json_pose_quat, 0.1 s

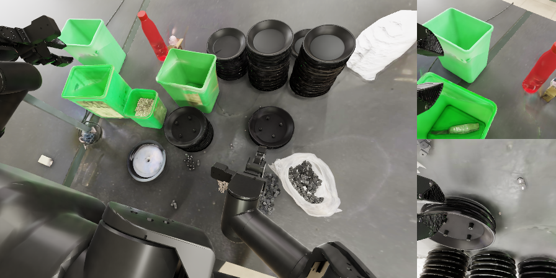R 341 -313 67, 76 -5 -65, 65 3 76, 12. L 436 417 338, 53 23 -82, -64 -53 -56, 38. Camera 108 -324 857, 27 26 -93, 30 -94 -18
{"right": {"position": [0.341, -0.313, 0.067], "rotation": [0.317, 0.641, 0.643, 0.275], "gripper": 0.012}, "left": {"position": [0.436, 0.417, 0.338], "rotation": [0.232, -0.851, 0.428, -0.194], "gripper": 0.038}}

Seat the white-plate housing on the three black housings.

{"right": {"position": [0.327, -0.299, 0.076], "rotation": [0.279, 0.600, 0.710, 0.240]}, "left": {"rotation": [0.232, -0.851, 0.429, -0.194], "gripper": 0.039}}
